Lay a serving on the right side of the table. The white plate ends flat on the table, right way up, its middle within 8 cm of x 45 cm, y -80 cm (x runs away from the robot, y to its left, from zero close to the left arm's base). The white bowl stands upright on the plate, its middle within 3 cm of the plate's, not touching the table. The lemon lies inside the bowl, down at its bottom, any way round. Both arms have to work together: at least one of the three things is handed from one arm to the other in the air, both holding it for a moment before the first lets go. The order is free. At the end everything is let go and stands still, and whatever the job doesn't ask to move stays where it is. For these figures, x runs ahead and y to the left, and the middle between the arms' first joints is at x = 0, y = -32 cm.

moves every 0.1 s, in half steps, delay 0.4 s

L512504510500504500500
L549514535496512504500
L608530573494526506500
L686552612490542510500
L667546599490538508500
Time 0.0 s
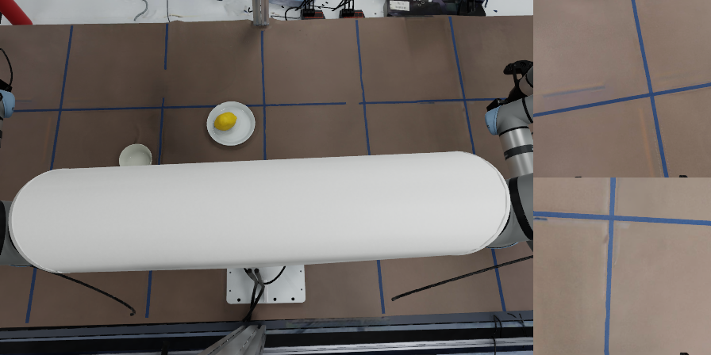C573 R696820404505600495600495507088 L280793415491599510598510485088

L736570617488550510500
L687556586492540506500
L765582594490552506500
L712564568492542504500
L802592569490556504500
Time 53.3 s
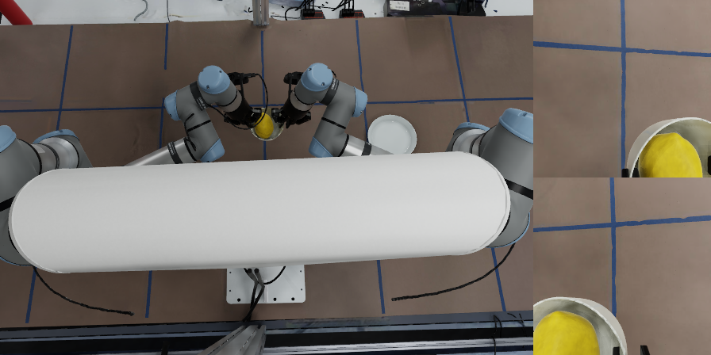C573 R510821399472596500596528502022 L484820398528596500596472502006

R496502500500500500490
R496502500
R494502498500500500487
R494502498500500500488
R494502498500500500488
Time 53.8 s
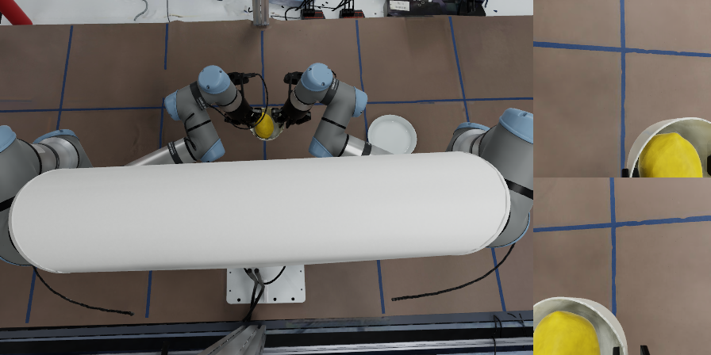C573 R510821399472596500596528502018 L484820398528596500596472502006

R496502498498500500488
R500504498498500498495
R500504498498500500495
R500504498498500500495
hold
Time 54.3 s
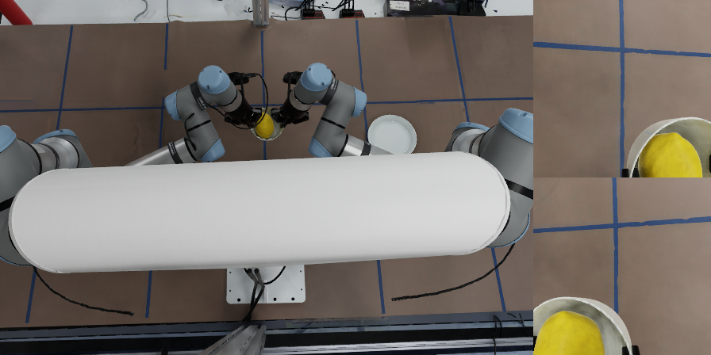C573 R510821400472596500596528502006 L484820398528596500596472502006

L496500498500500500514
L496500498500500500508
L494500498500500500514
L492500500500500500514
L492492498
L492486500500500500506
L490474500
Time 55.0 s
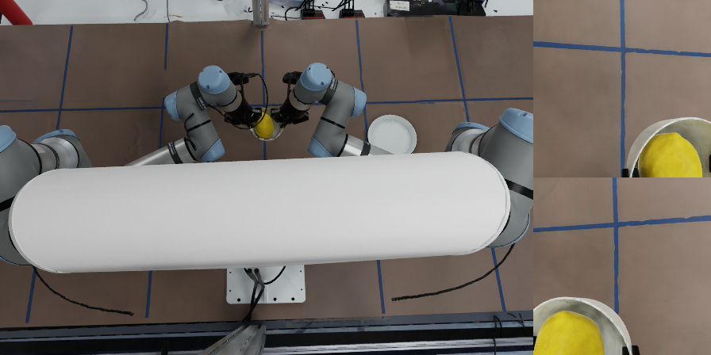C573 R509821399472596499596528502005 L484821398528596500596472502011

L488466500
L490470498
L490466498
L488464498
L490470498
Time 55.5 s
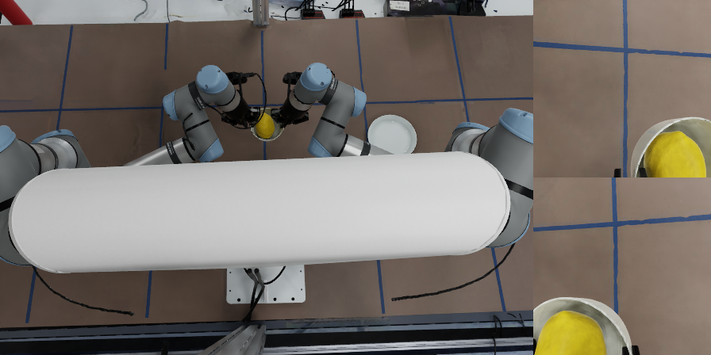C573 R510821399472596499596528502005 L483819398527596500596473502019

L488466498
L486464498
L482460499
L480456499
L484466500
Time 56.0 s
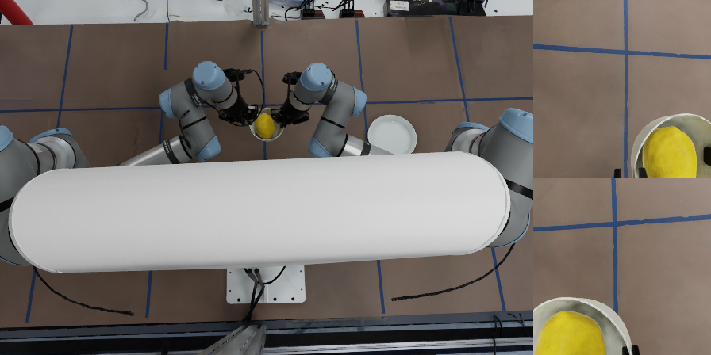C573 R510821399472596499596528502005 L481815398527596500596473502019

L484466500500500500540
L484466498500500500540
L488472498500500500540
L492480498500500500540
L496486498500502500540
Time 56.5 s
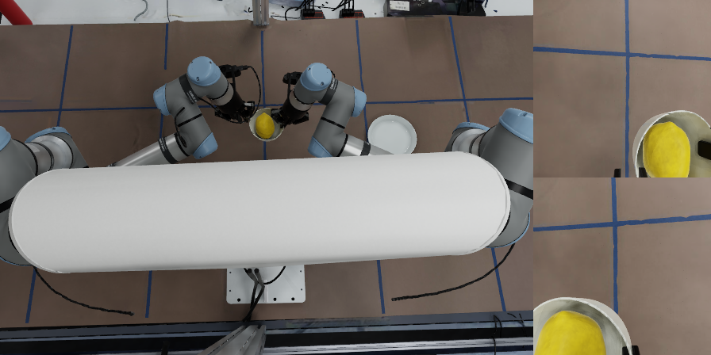C573 R510821399472596499596528502005 L479809398527596500596473502020

L498492500500502500537
L500494500500502498528
L500496500500500498528
L502496500500500498514
hold
